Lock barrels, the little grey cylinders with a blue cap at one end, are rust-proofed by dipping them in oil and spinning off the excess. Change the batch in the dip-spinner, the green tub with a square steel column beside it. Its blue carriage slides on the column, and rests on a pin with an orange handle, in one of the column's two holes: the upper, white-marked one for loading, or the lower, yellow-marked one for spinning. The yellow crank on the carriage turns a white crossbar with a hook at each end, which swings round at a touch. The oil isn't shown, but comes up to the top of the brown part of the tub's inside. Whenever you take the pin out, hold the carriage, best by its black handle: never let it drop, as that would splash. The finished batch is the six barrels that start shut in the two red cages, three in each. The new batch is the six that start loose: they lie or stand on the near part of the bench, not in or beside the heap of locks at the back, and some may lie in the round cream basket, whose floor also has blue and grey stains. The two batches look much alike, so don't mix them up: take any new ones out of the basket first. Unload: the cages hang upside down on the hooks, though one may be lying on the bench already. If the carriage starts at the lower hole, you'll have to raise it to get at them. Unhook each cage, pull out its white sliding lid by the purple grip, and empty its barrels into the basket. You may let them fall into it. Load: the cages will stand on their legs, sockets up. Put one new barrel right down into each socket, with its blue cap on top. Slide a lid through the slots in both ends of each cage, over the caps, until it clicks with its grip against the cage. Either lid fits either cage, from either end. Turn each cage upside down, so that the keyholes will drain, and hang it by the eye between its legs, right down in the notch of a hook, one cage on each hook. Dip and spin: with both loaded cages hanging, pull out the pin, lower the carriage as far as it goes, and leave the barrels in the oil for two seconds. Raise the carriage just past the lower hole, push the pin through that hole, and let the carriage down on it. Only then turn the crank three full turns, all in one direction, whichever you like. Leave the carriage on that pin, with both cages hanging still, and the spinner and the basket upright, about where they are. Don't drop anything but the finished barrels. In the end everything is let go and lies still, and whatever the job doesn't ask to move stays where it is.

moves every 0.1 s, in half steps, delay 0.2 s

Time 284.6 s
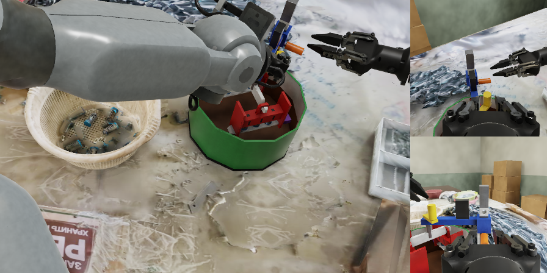C555 R582666430410519539540499592030e668638310 L561654406548558566581499442029e457570315

L506512508
L505512505
L505510505
L505512505
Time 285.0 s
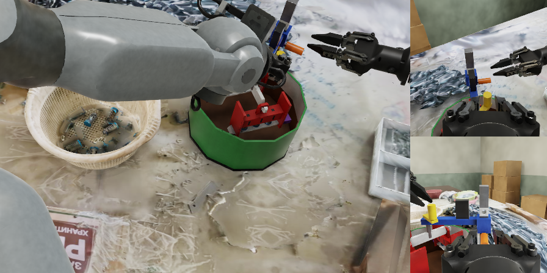C555 R582666430410519539540499592030e668638310 L562656407548558566581499442029e458572317

L505510505
L503510505
L503510505
L505510505
